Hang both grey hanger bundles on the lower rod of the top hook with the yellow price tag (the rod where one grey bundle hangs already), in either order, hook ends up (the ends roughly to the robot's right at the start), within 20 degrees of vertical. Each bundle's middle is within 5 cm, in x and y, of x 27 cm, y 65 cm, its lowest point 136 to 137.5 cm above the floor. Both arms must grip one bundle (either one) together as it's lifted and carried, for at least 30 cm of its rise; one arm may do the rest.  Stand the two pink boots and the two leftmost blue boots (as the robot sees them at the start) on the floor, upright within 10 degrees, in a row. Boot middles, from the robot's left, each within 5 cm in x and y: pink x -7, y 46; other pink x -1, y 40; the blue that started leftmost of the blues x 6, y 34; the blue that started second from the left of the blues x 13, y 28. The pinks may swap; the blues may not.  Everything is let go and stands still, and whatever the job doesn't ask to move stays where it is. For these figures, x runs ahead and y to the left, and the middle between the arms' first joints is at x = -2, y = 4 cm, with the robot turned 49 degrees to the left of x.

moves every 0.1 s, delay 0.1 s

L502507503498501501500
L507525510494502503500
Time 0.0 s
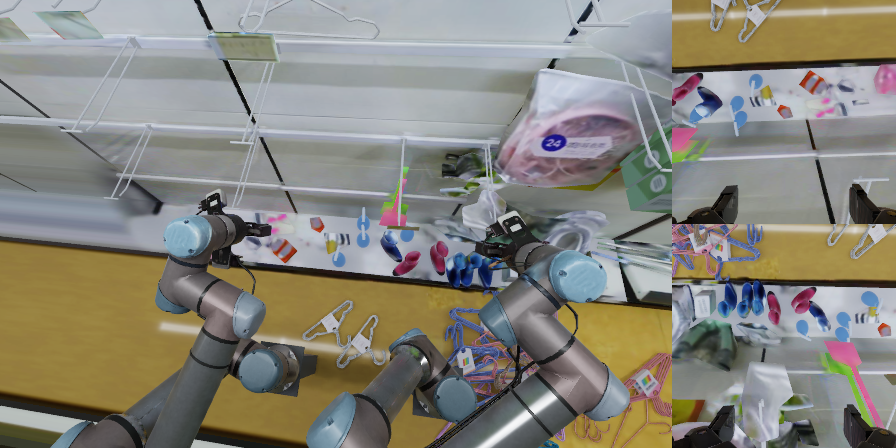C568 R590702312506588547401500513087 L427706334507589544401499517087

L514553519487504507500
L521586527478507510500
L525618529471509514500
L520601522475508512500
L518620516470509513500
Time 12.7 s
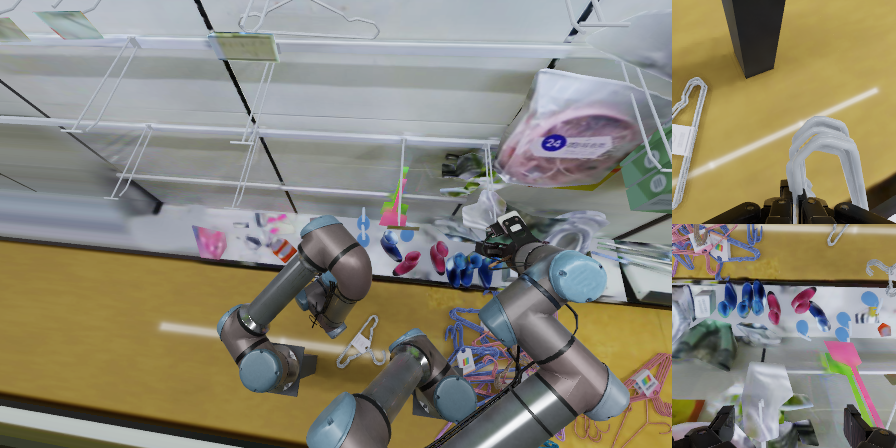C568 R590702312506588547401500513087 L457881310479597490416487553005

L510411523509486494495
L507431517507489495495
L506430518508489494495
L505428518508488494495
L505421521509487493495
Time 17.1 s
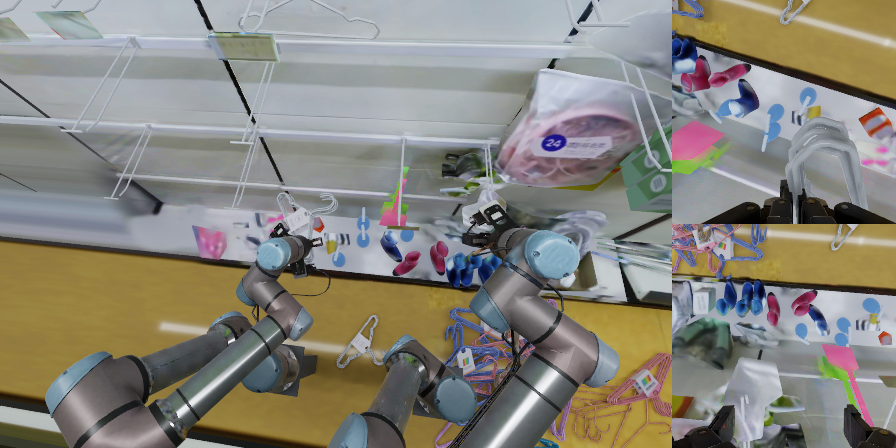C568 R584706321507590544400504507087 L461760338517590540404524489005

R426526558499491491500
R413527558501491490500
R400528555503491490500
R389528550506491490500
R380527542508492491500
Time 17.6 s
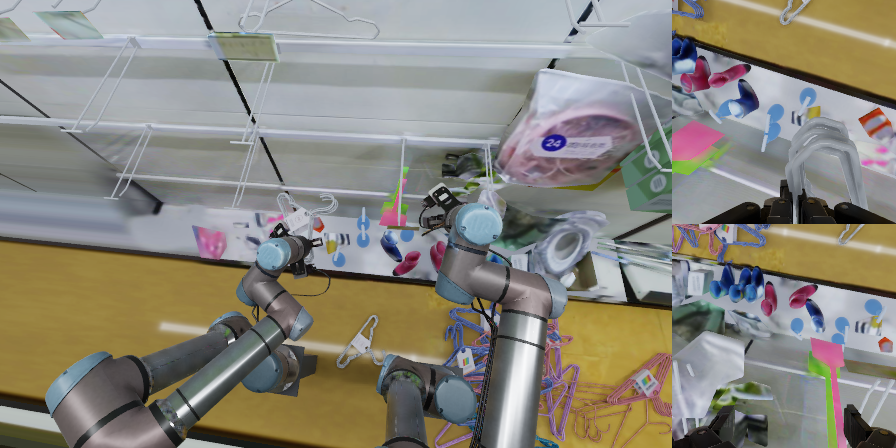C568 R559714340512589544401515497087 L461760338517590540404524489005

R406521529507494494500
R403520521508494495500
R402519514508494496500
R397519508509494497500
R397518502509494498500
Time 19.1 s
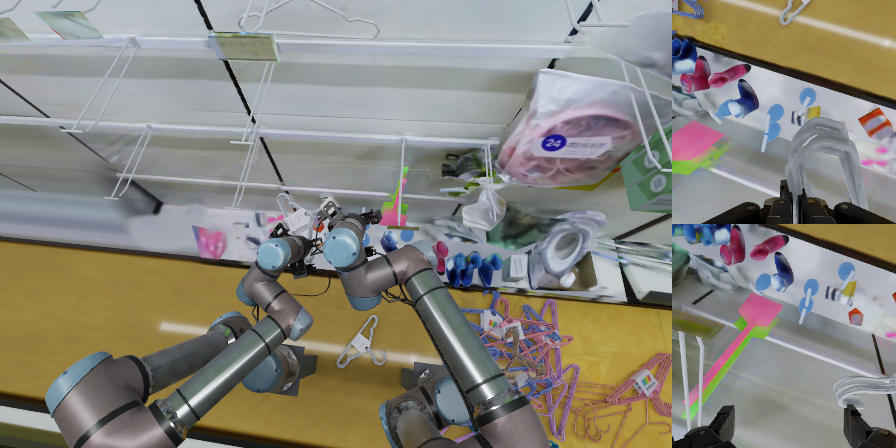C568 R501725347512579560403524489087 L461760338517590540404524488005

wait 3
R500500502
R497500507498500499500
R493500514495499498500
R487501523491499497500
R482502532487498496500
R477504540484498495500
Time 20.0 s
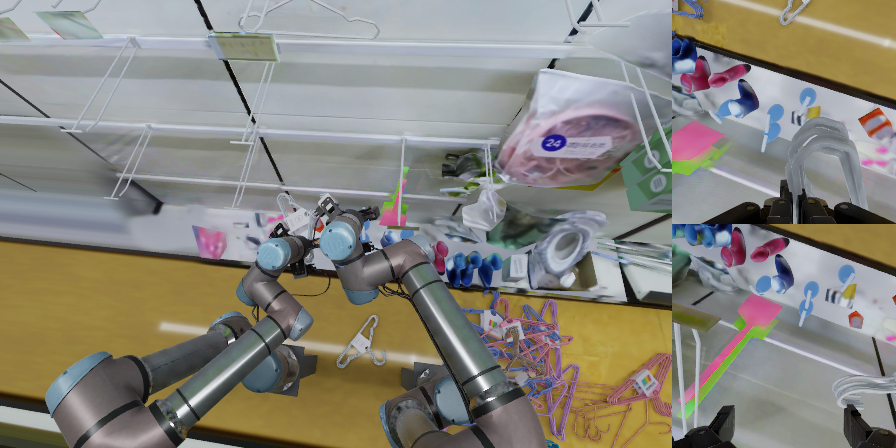C568 R500726350513581557404525488087 L461760338517590540404524488005

R473507545481497495500
R471510549478497494500
R469514550476497493500
R469518550474497493500
R470523547473498493500
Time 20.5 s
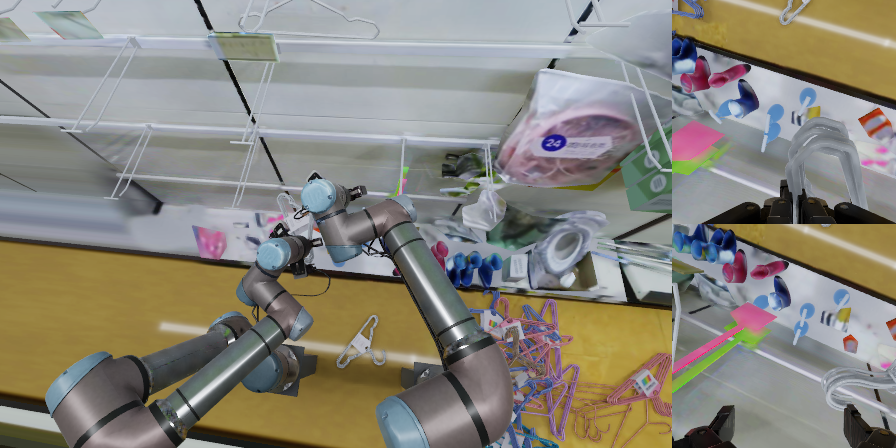C568 R491728366517591538406527479087 L461760338517590540404524488005

R471527543472498493500
R473530537472498493500
R476532531472498493500
R479533524473498493500
R482534518474498493500
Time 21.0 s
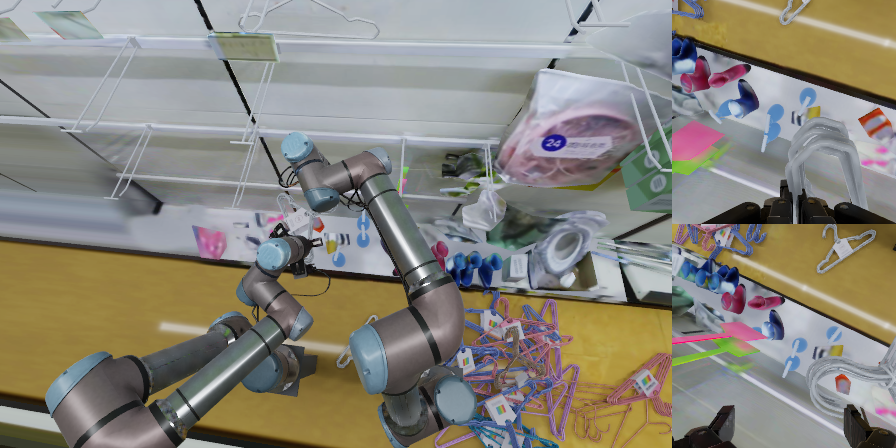C568 R483735377523596514408526471087 L461760338517590540404524488005

R485533511476499494500
R488530506478499495500
R491527503481499496500
R494522500485499497500
R496517499489500498500
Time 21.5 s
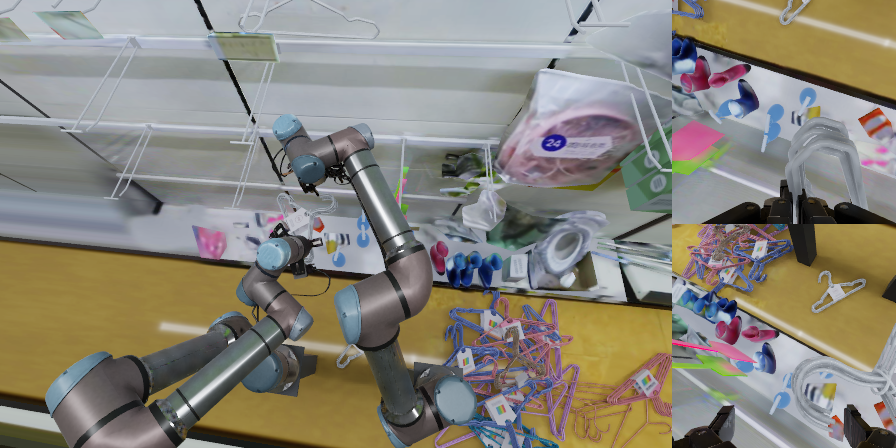C568 R479745381529595491410524463087 L461760338517590540404524488005

R498511499493500498500
R499506499496500499500
R500503499
hold
hold
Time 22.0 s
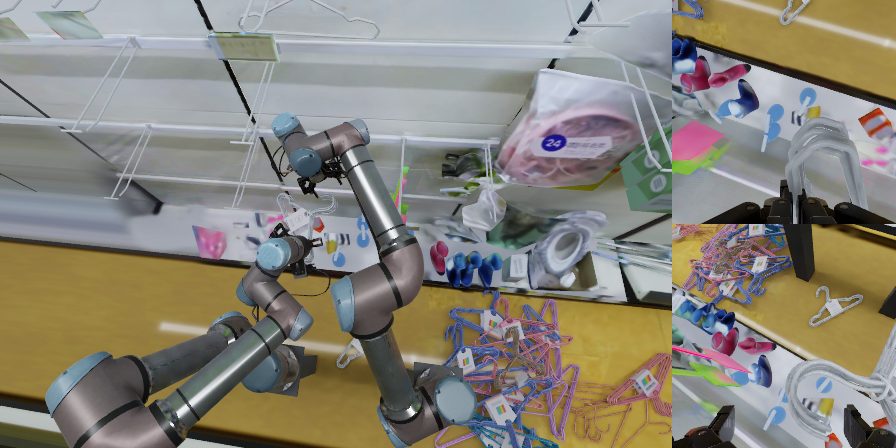C568 R478748381530594485410522461087 L461760338517590540404524488005

hold
hold
hold
R501506499500500500460
R503511497500500500460
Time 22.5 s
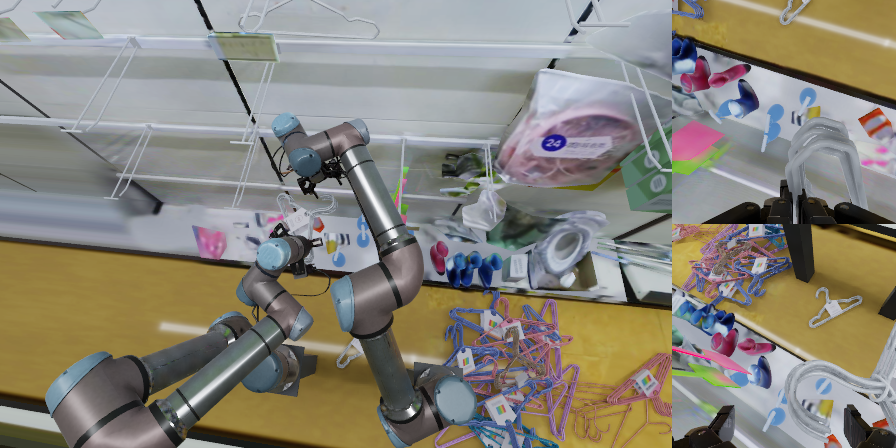C568 R478748380530594484411522461087 L461760338517590540404524488005

R504515495500500500460
R505515495
R506515495501500500469
R506515495501500500485
R506513496501500500493
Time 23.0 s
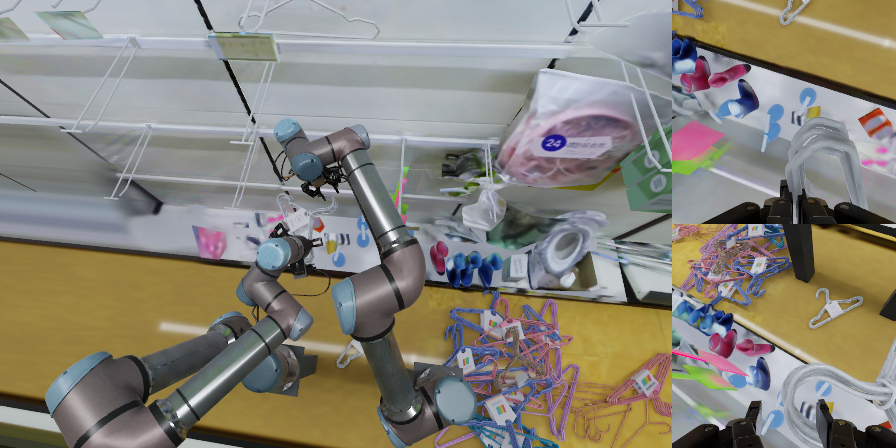C568 R479753379530594484411522461047 L461760338517590540404524488005

R506512496500500500493
R506510497
R505509497
R505508498
R504507498
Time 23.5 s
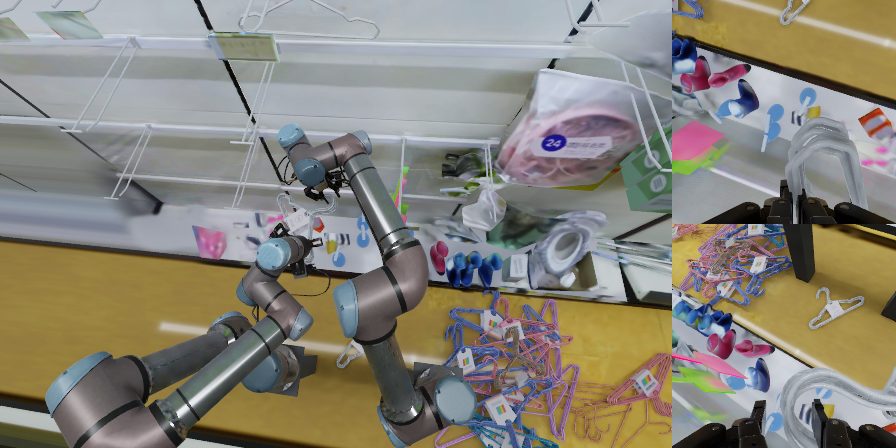C568 R480757378530594483411522461040 L461760338517590540404524488005

R504505499
R503504499
R503503499
R503503499
R503503499
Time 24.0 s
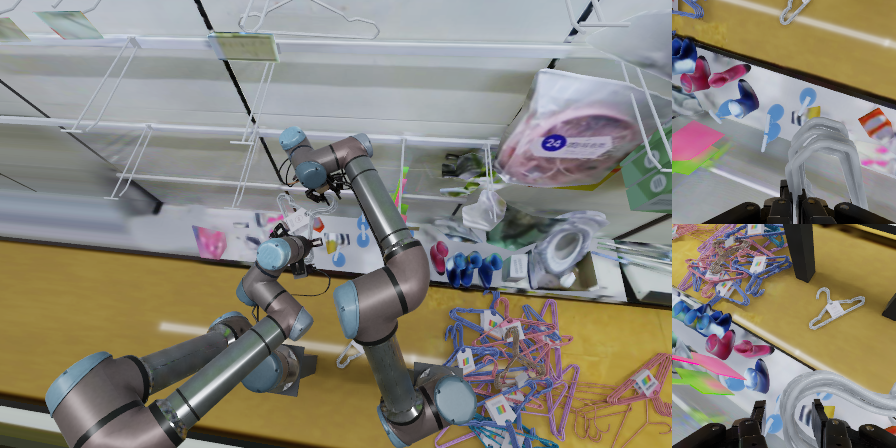C568 R481760377530594483411522461040 L461760338517590540404524488005

R504503499
R503502499
R503502500
R503502500
R503501500
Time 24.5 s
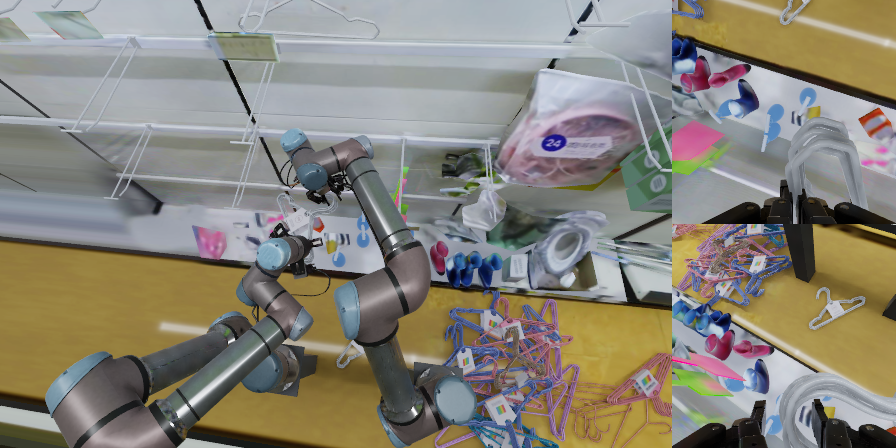C568 R481761377530594483411522461040 L461760338517590540404524488005

R503501500
R503501500
R503501500
R503501500
R503501499
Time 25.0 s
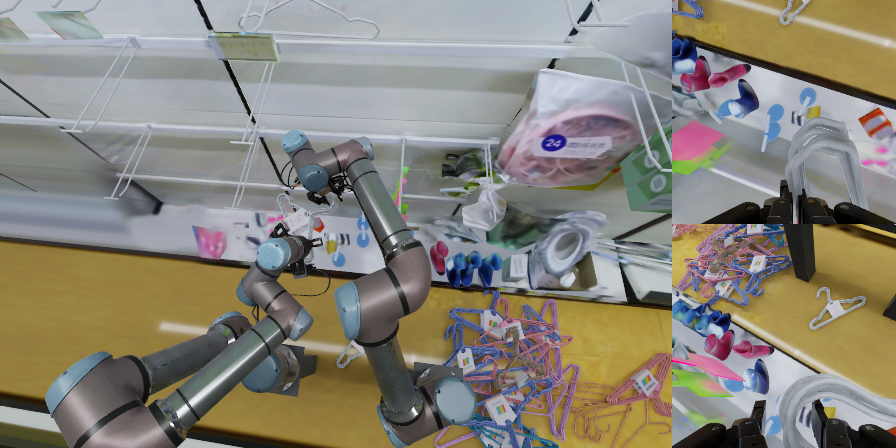C568 R482762377530594483411522461040 L461760338517590540404524488005

R503500500
R502499500498499498500
R502497500496497496500
R502497500496498496460
R501499500496498497460
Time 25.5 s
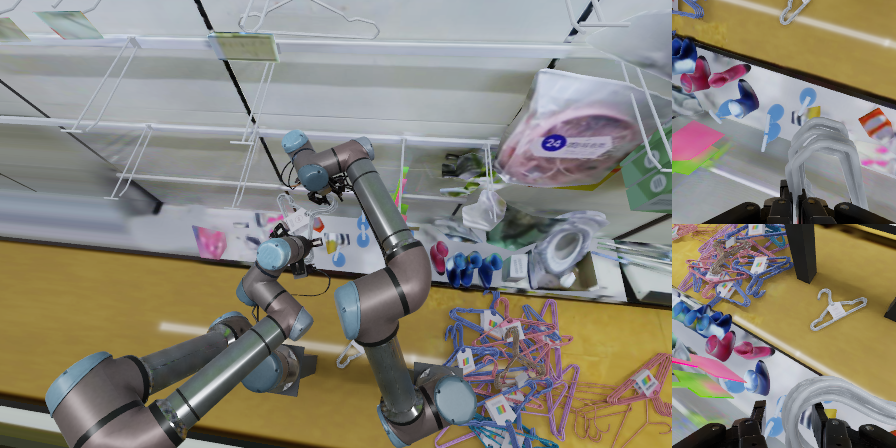C568 R482762377532593482411523459040 L461760338517590540404524488005

R500499500498499498460
hold
R500500500500499499476
R501500501500500500490
R501500501500500500490
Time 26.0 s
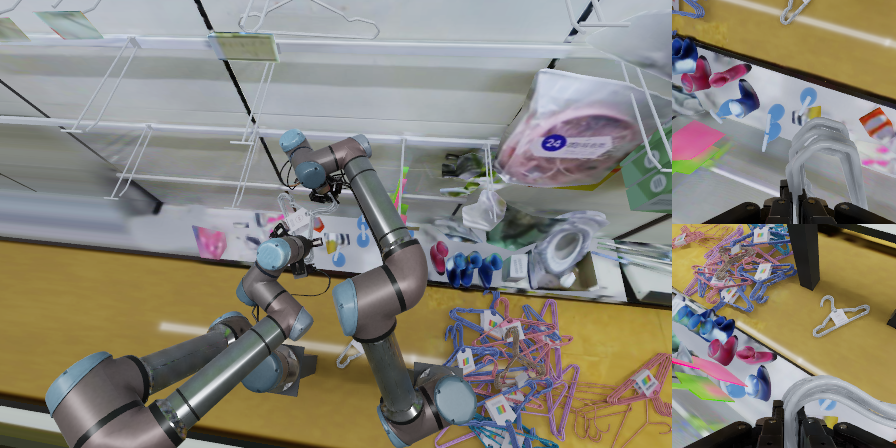C568 R482762376533592480412523458011 L461760338517590540404524489005

R501500501500500500490
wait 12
L500501500500500500525
L500501500500500500525
L500501500500500500525
L500501500500500500525
L500501500500500500510
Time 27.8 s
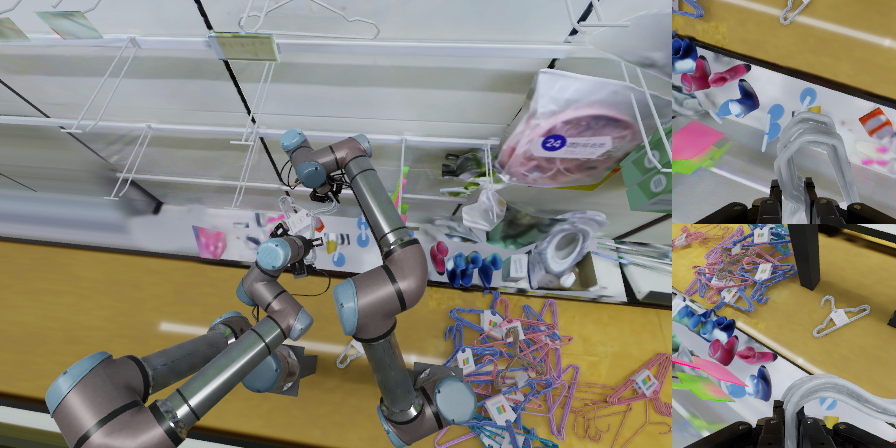C568 R483762377533592480412523458009 L461760338517590540404524489030

hold
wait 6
L499494497
L498489495
L497484493
L497480492
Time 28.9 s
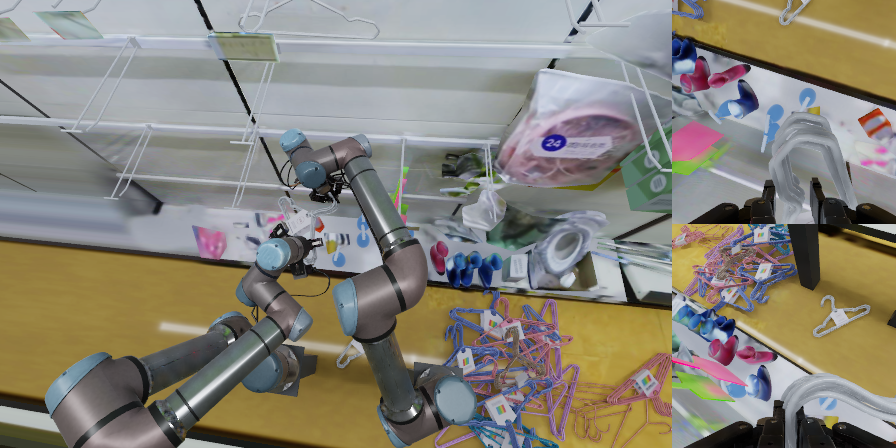C568 R482762377533592480412523458009 L461759337517590540404524488030

L497478491
L497477491
L497476491
L497476490
L497481492
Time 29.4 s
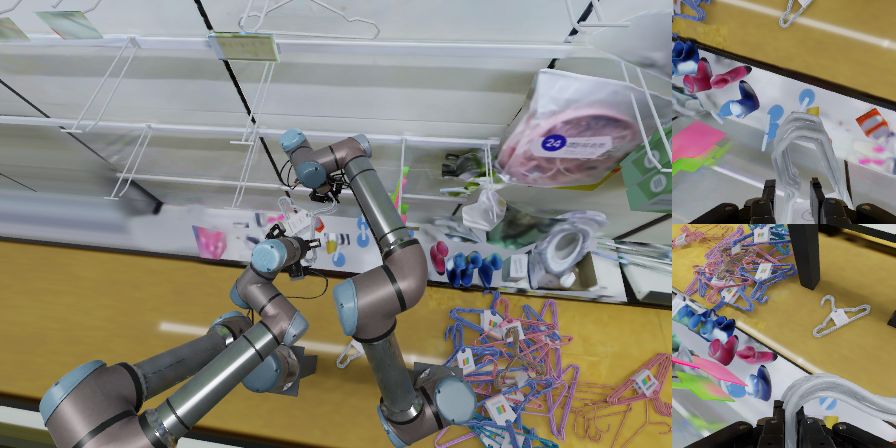C568 R482762377533592480412523458009 L460753334517590540404524488030

R502498499502500500492 L497481492500500500505
R503496497503500501492 L497480492500500500505
R504495496505500501492 L497479492500500500505
R507490494509500502492 L498483494500500500505
R509488491512501503492 L498488496
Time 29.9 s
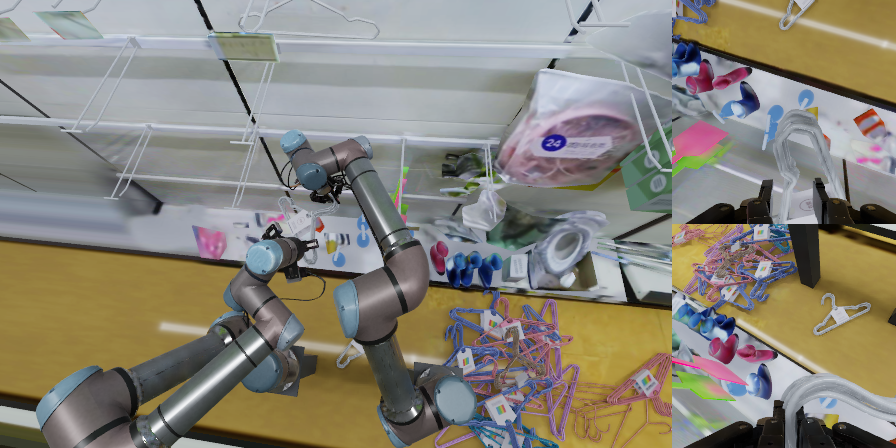C568 R483762376533593483412523459009 L459747332517590540403523488035

R511487490513501504492 L499493498
R512486489514501504492 L500496499
R513485488515501504492 L500497500
R514485488516502505492 L500498500
R513486489515502504492 L500498500
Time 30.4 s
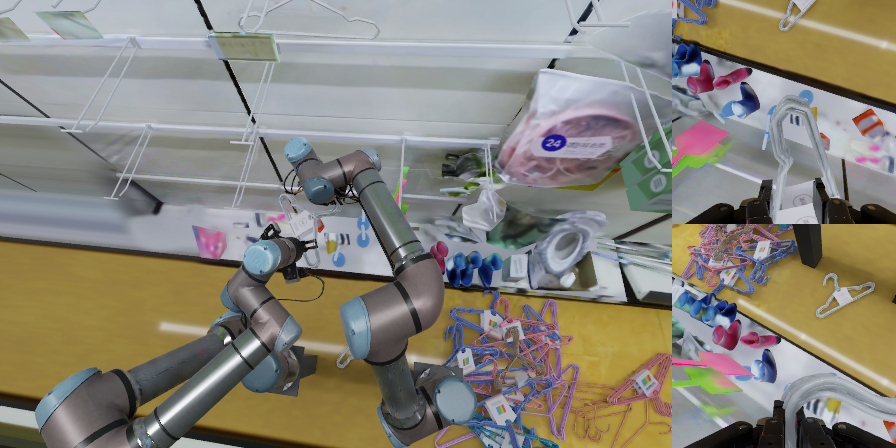C568 R485758373529595494411525462009 L458746331517590540403523488035

R513486489515502504492
R514485489515502504492
R514484488516501505492
R513485489515501504492
R513485489515501505492
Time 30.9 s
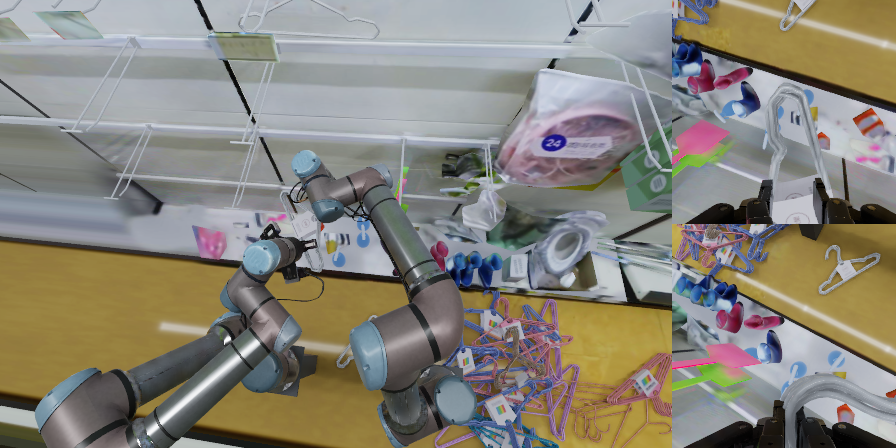C568 R489754369525596511409527469009 L458745331517590540404524488035

R513485488516501504492
R514485488516502505492
R513486489515502504492
R513485489515502504492
R514485489515501504492
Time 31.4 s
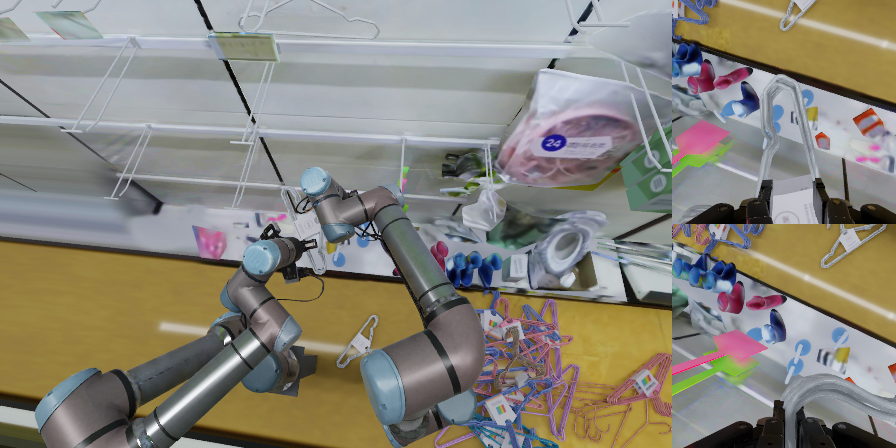C568 R492750366521595524407527474009 L458745331517590540404524488035

R514485488516501504492
R513485489515501504492
R513486489514501504492
R512487490513501504492
R511488491512501504492
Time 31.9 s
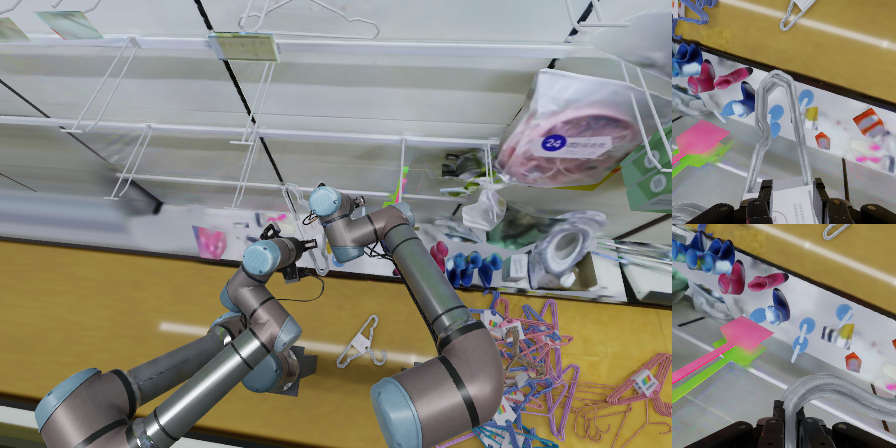C568 R496746363517591538406527479009 L458745331517590540404524488035

R510489491511501503492
R509490492510501503492
R509490493510501503492
R507493495507501502492
R506493496507501502492
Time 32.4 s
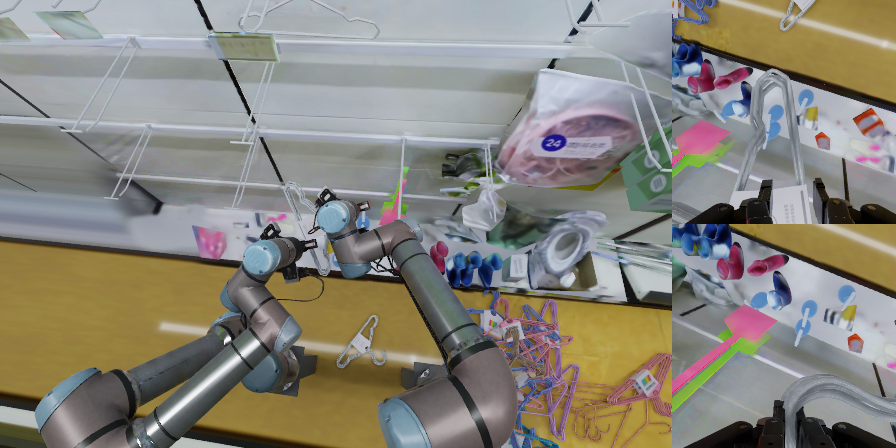C568 R498743360515586548405526483009 L458745331517590540404524488035

R506494496506501501492
R506494496506501501492
R506494496506501501492
R505494496505501501492
R505495496505501502492
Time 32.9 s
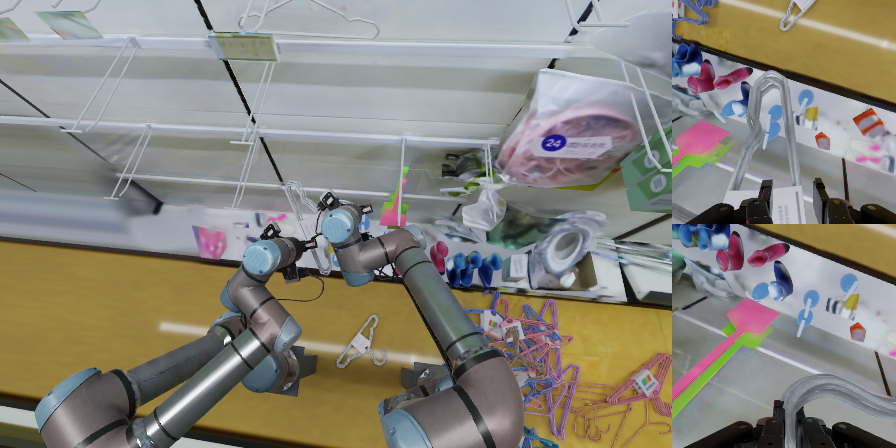C568 R500741359514583553404526485009 L458745331517590540403524488035

R505495497504500502492
R505495497504500501492
R504496498504500501492
R503496498503500501492
R503497498503500501492
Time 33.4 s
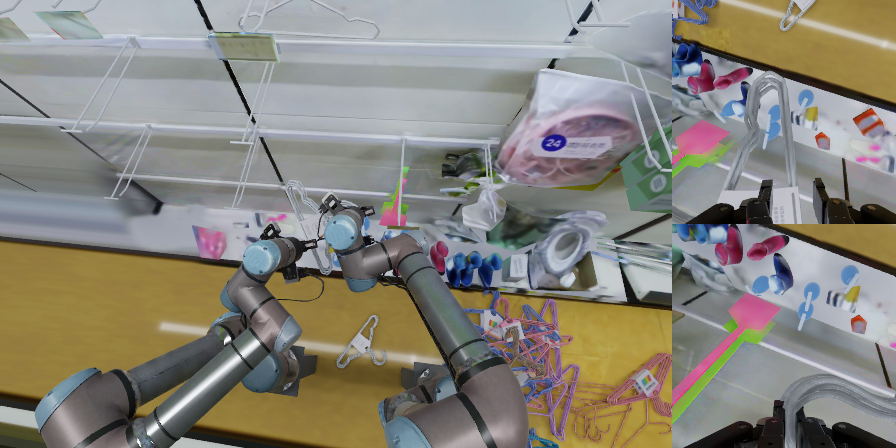C568 R501740358513581557404525486009 L458745331517590540403524488035

R504497498503501501492
R504497498503501501492
R504497498503501501492
R504496498503501501492
R503496498503500501492
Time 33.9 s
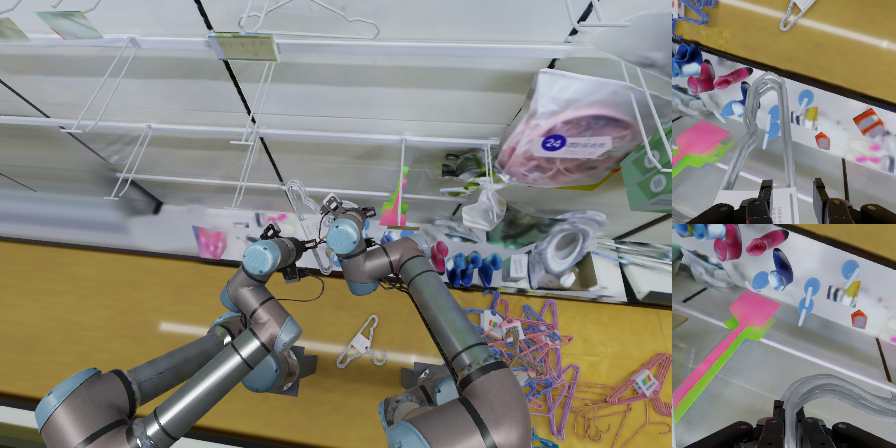C568 R502739357512580559404524488009 L458745331517590540403524488035

R503496498503500501492
R503496498503500500492
R503497498
R502498499
R502498499
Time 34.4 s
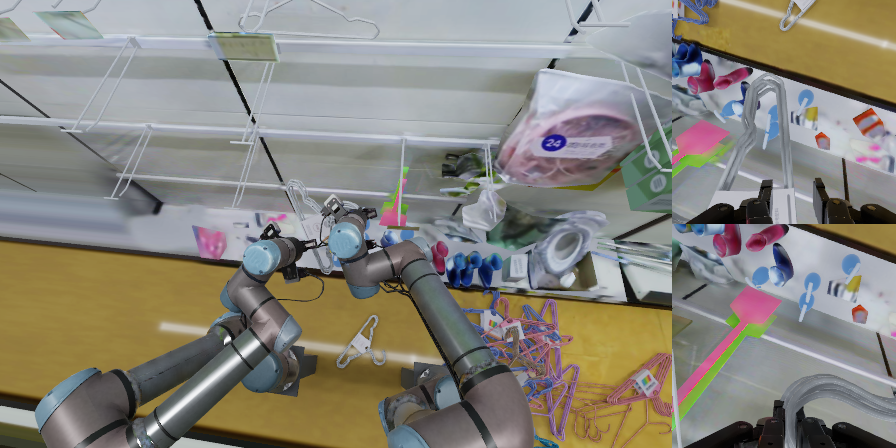C568 R502738357512578561404524488009 L458745331517590540403524488035

hold
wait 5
L503505500499500499500
L505511501498499498500
L508516501497499497500
L506515501497499497500
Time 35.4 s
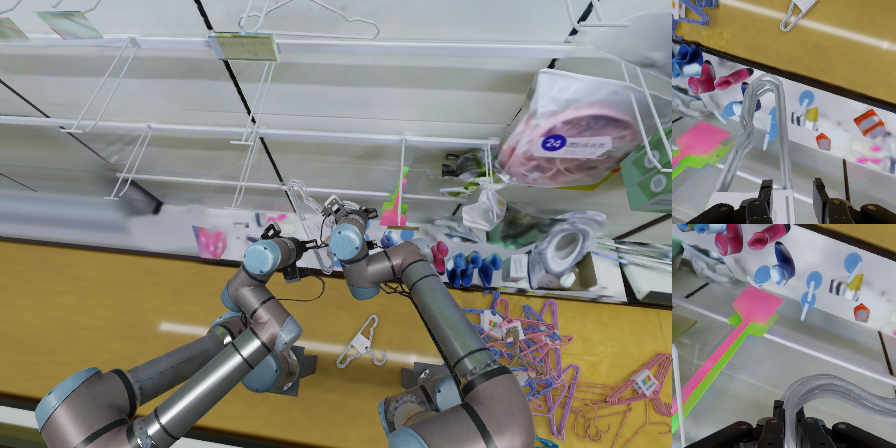C568 R503738356512578562404524489009 L459747331518590539404524488035

L506516502497499497500
L506516503497499498500
L506517503497499498500
L506517504498499498500
L505516503
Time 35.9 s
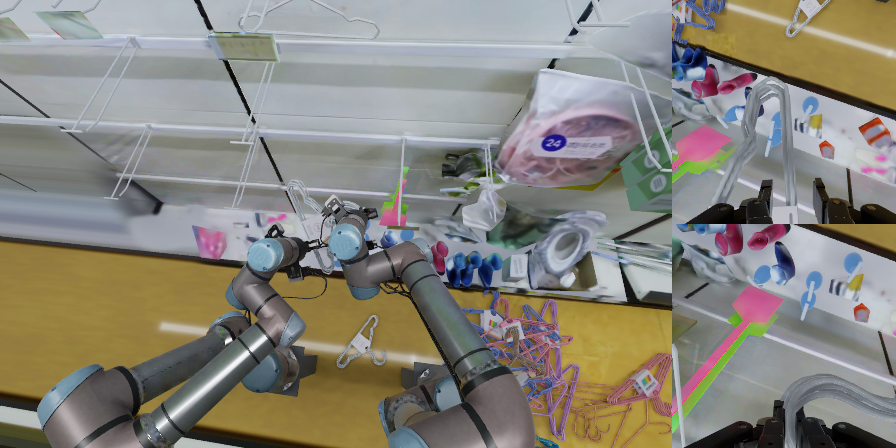C568 R503738356512578562404524489009 L461751332520591537404526486035

L504515503498499498500
L504514503
L504512503
L503511503
L503509502
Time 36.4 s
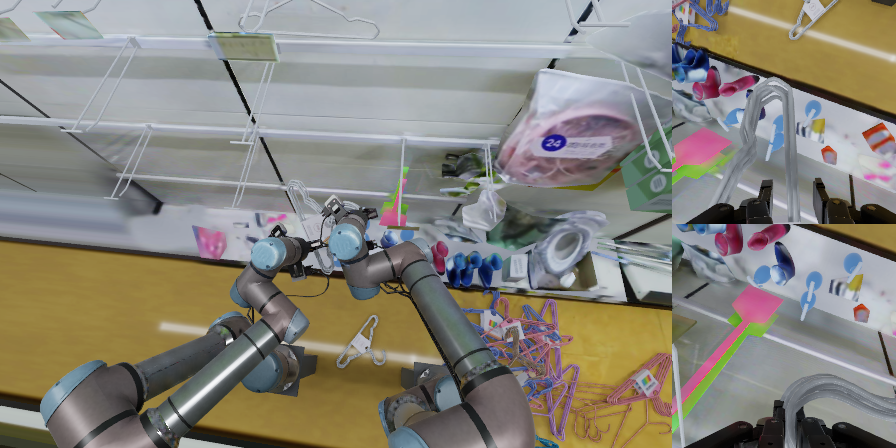C568 R503738356512578562404524488009 L462755333521591535405527485035

L502508502
L502507502
L501507502
L501507502
L501506502
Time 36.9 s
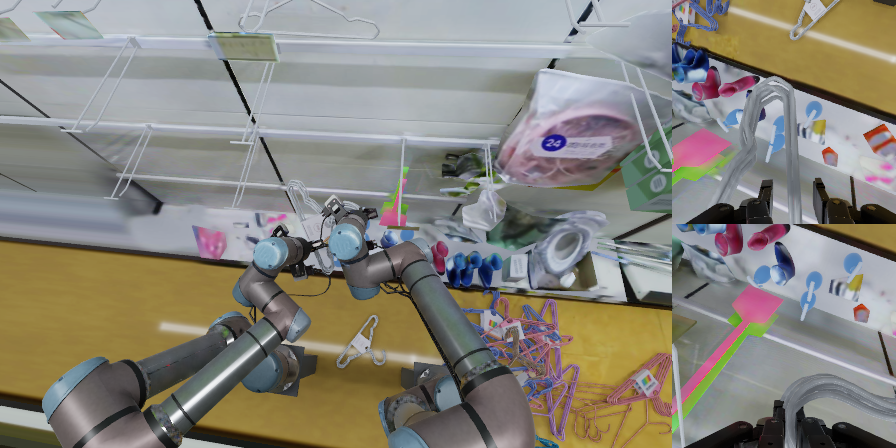C568 R503738356512578562404524488009 L463758333521591535405528485035

L501506502
L501505502
L501505502
L501505502
L501504502
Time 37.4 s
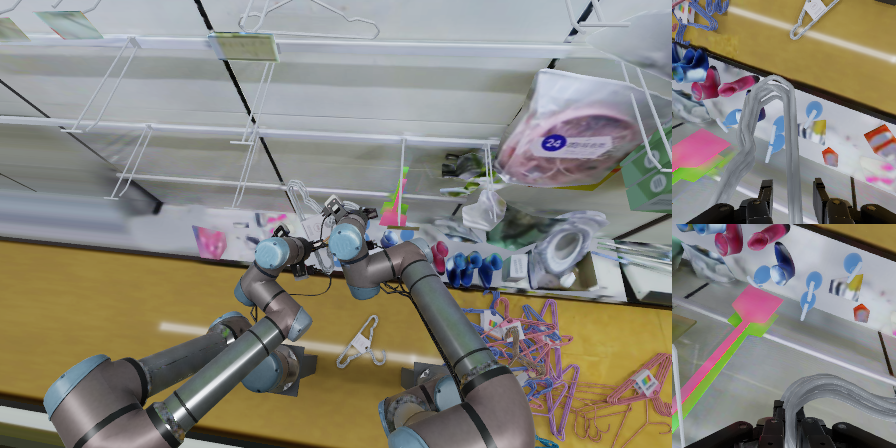C568 R503738356512578562404524488009 L463759334521591535405528485035

L501504501
L500504501
L500504501
L500504501
L501504502
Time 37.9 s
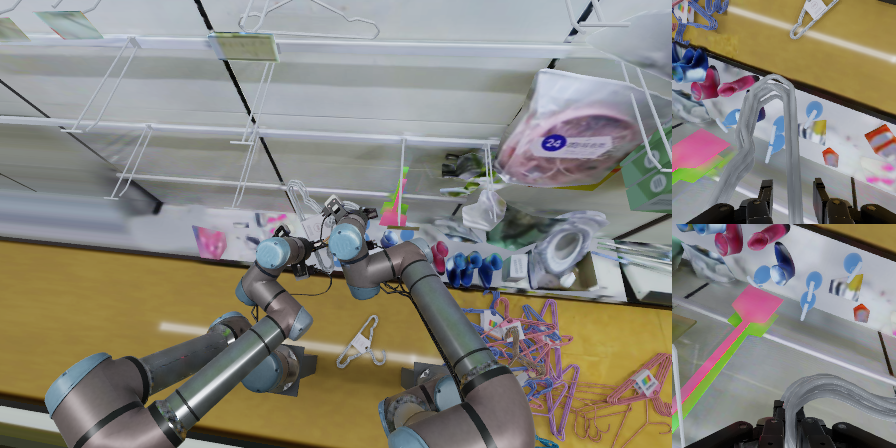C568 R503738356512578562404524488009 L464760334521591535405528485035

L501504501
L500502501
L500500500
L500500500499499500465
L500500500499499500465
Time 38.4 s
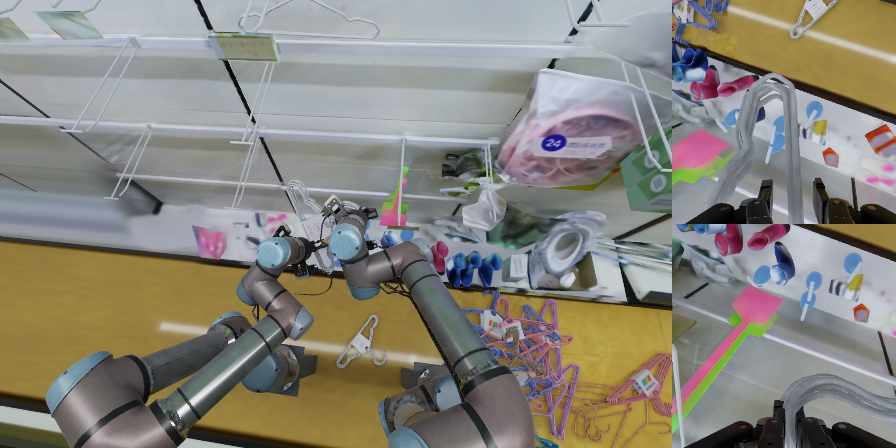C568 R503738356512578562404524488009 L464761335521591535405528485035

L500500500499499500465
L500499500500500500466
L500499500500500500483
L500499501501500499495
L500499501501500499495
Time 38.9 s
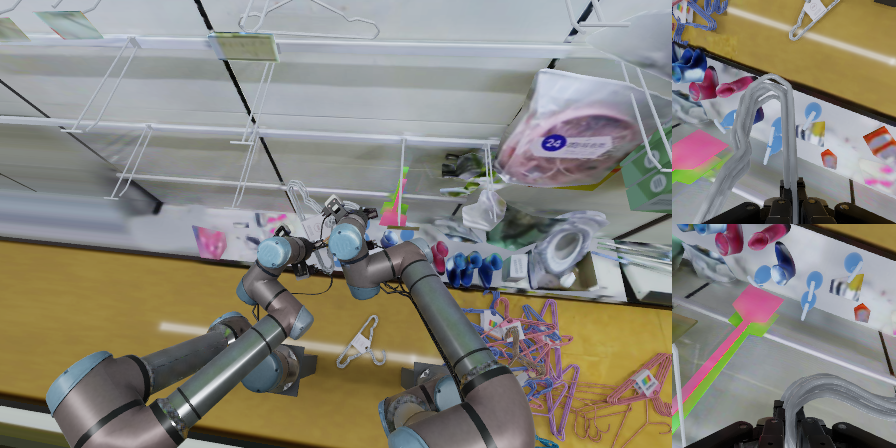C568 R503738356512577562404524489009 L464761335520592535405527484005

L500499501501500499495
L501499500
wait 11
R501493501 L502491502
R503484503 L504482503
R507464506 L507462507
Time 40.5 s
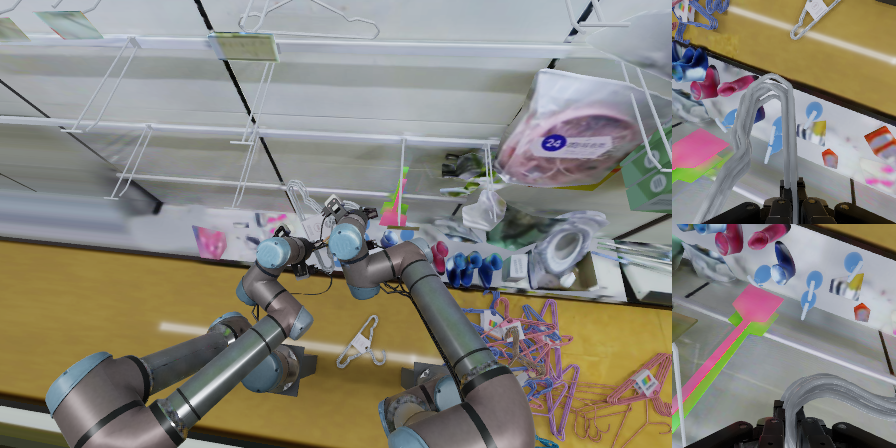C568 R503737357512577562404524489009 L464760335521591535405528484005

R510446509 L511444510
R513429512 L514427513
R515417514 L516416515
R512433510 L513432512
R513429511 L513428512
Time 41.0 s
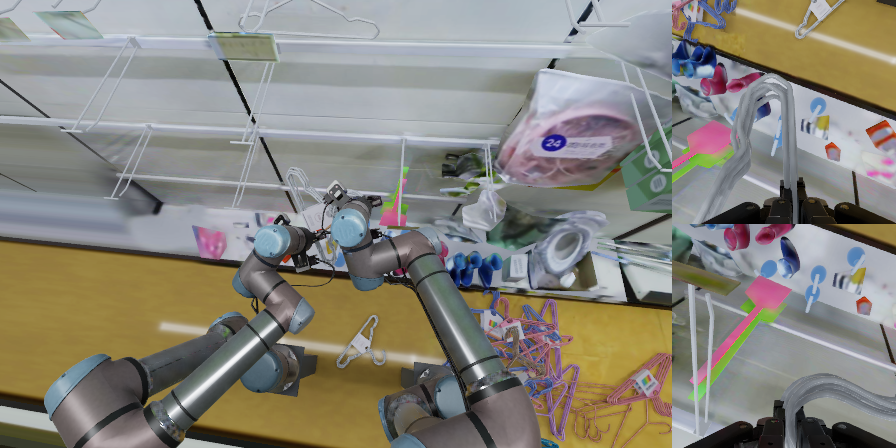C568 R506721360512577562404524489009 L467744338521591535405528484005

R514426511 L514425513
R515418513 L515417514
R516411514 L517410516
R513430511 L513429512
R513429511 L513427512
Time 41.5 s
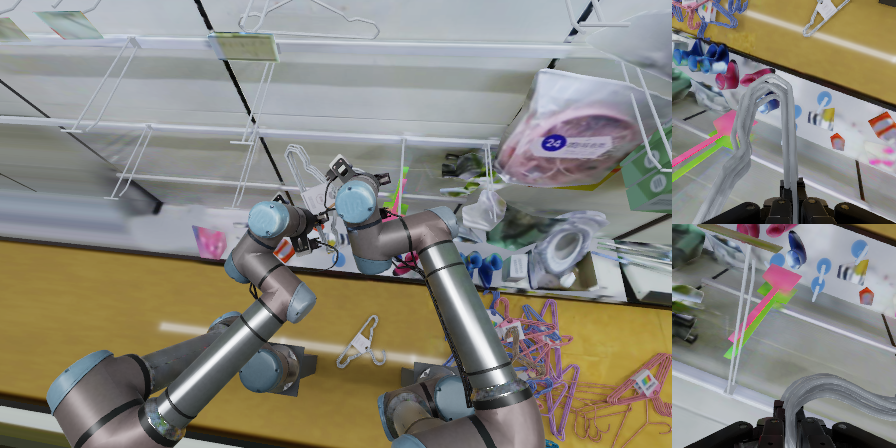C568 R511695364512577562404524489009 L472718342521591535405528484005

R513427512 L514425513
R515419514 L515417515
R517412515 L517410516
R513432511 L513430512
R513433511 L513431512
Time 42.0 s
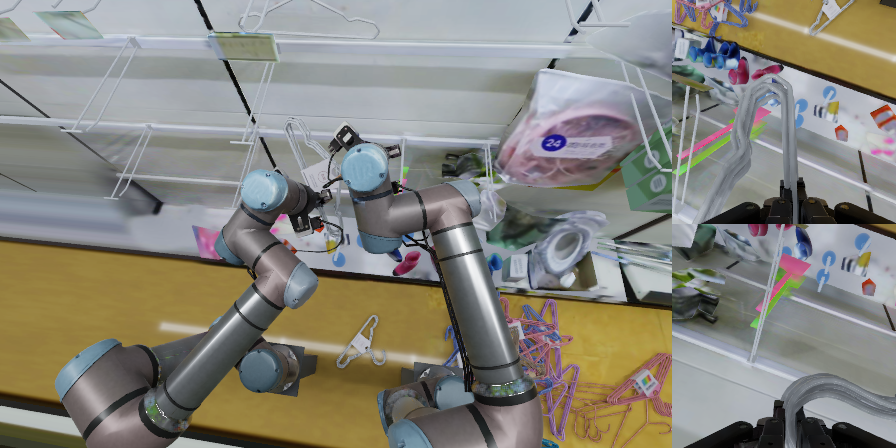C568 R514674368512577562404524489009 L475698346521591535405528484005

R513434511 L513432512
R512440510 L512438511
R510446509 L511445510
R507463506500500500532 L508461507
R505477504500500500532 L505476505
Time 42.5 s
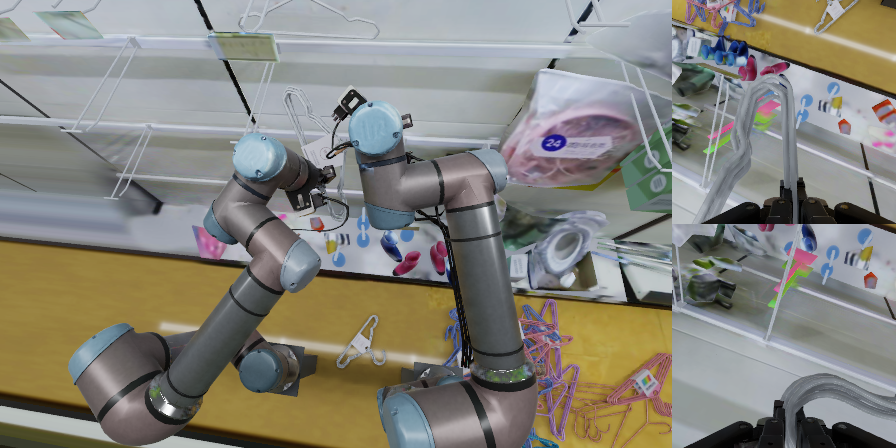C568 R518655371512577562404524489009 L479678349521591535405528484005

R503488502500500500532 L503487503
R501495501500500500532 L502494501
R502498501500500500518 L501498500
hold
hold
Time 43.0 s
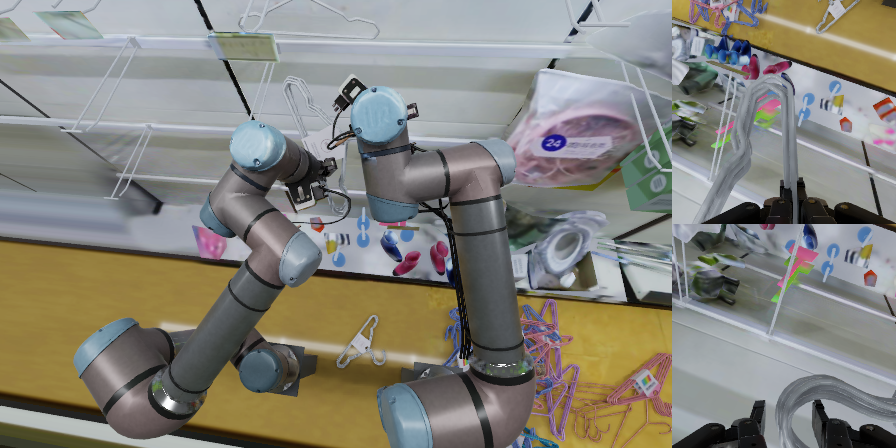C568 R518650372512577562404524489041 L480673350521591535405528484005

hold
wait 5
R499496496
R498491492
R498486488
R497483487
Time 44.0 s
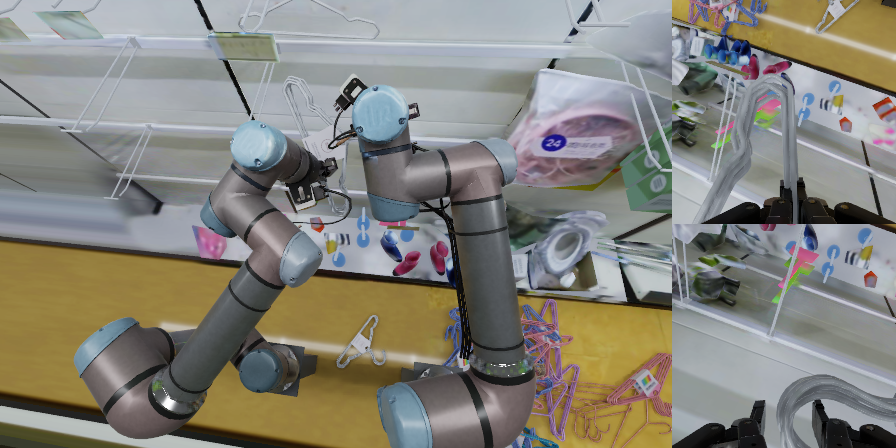C568 R519650371512578562404524488041 L480674350521591535405528484005

R497480486 L500498502
R497479485502500501500 L500496503501500499495
R497478485 L500494504502499498495
R497477485502499502500 L501493505503499498495
R497477484503499502500 L501492506503499497495
